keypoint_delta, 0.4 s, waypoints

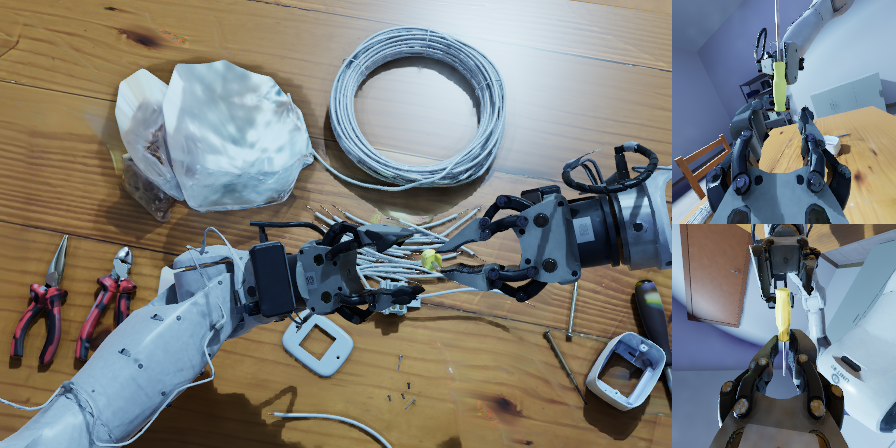R 99 695 215, -95 30 -9, 19 33 -92, 13. L 70 761 231, 85 -52 -1, 19 33 -92, 44. Camera 1029, 0 94 34, 100 0 0

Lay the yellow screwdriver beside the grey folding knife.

R500500500503505488498496512 L518486500499497503500500495
